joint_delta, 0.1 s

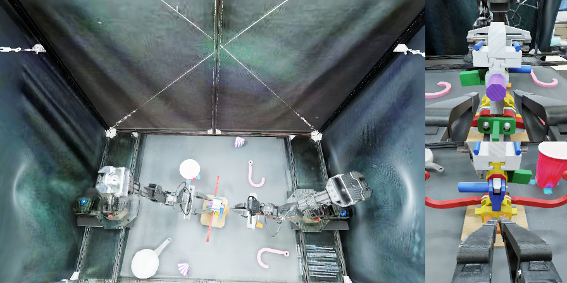R joints 14 -6 64 34 -41 -18, -19 -85 124, 13 92 -36, 99 -14 0, 0. L joints 5 15 55 11 -70 -3, -3 14 129, -11 -99 -4, -99 11 0, 40. Camera -219 16 1240, 44 -1 -90, 1 -100 1

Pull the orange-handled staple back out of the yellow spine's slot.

R505497507499498499500 L500496497500498500504
